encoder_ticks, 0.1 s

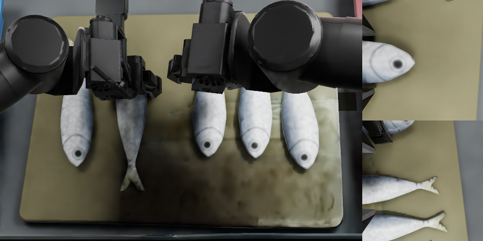R joints -83 -20 99 -92 -157 7 -69, 450 41 907, 18 11 -98, -9 -99 -13, 75. L joints -67 43 -84 -85 139 39 66, 459 179 824, 11 1 -99, 5 -100 0, 73. Camera 153 -2 1624, 30 11 -95, 3 -99 -10
1103,1821,3173,999,262,2125,1266,75,1289,2537,1087,1081,3628,2492,2796,73

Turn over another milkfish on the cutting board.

1109,1802,3153,993,237,2123,1279,75,1291,2534,1085,1087,3629,2494,2795,66
